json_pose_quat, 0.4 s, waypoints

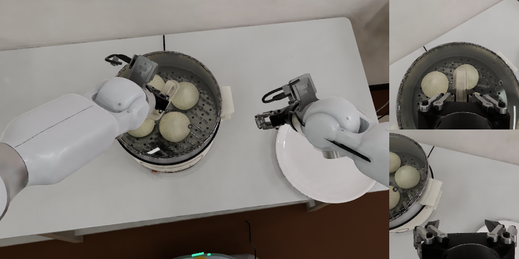R 540 -203 263, 43 14 -89, 33 -95 1, 90. L 596 64 273, 38 -26 -89, -56 -83 0, 18. Camera 188 18 1241, 31 -2 -95, -8 -100 0
{"right": {"position": [0.540, -0.203, 0.263], "rotation": [0.035, -0.959, -0.161, -0.231], "gripper": 0.090}, "left": {"position": [0.596, 0.064, 0.273], "rotation": [0.070, 0.929, -0.287, 0.224], "gripper": 0.018}}

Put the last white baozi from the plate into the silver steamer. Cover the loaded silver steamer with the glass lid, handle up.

{"left": {"position": [0.597, 0.063, 0.267], "rotation": [0.068, 0.928, -0.287, 0.226], "gripper": 0.050}}
